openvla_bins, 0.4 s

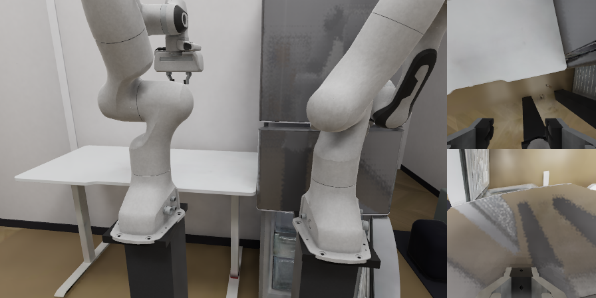R 429 -47 1065, 3 60 80, -96 -20 19, 0. L -175 -267 1081, 0 96 29, 94 10 -33, 50. Camera 937, 0 -96 -28

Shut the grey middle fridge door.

129 126 134 132 121 116 0 128 128 128 128 128 128 164
